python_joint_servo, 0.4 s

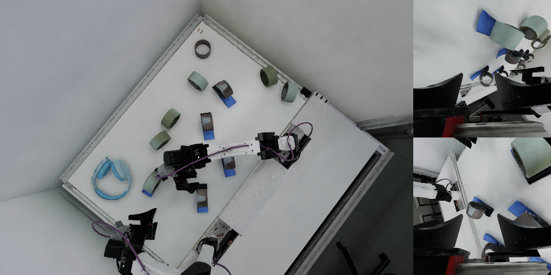R joints 44 128 116 -45 -43 4, 273 145 167, -22 76 -61, 73 -28 -62, 91. L joints 27 97 74 -62 29 -9, 296 360 135, 30 -40 -87, 50 -71 50, 81. Camera 292 -6 1184, 4 -6 -100, -78 -62 1
right.servo_j([0.774, 2.235, 2.033, -0.789, -0.755, 0.072])
right.gripper.move(0.091)
left.servo_j([0.472, 1.690, 1.295, -1.080, 0.514, -0.159])
left.gripper.move(0.081)

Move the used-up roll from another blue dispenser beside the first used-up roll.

right.servo_j([0.839, 2.250, 1.946, -0.953, -0.755, 0.224])
right.gripper.move(0.092)
left.servo_j([0.514, 1.442, 1.052, -1.008, 0.637, 0.268])
